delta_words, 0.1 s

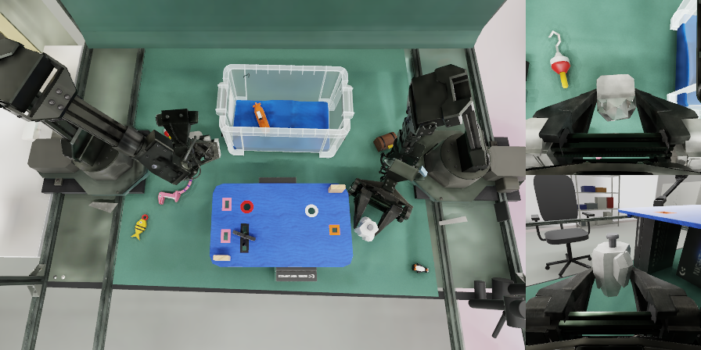R 236 792 113, -49 -9 -87, -87 -1 49, 41. L -196 808 354, -4 72 69, 100 -3 8, 42. Camera 873, -1 95 30, 100 1 0

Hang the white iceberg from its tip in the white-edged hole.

R right 1 down 1 tipaway 0 close 41 L right 18 up 38 near 24 tipnear 3 cw 6 tipright 5 close 42
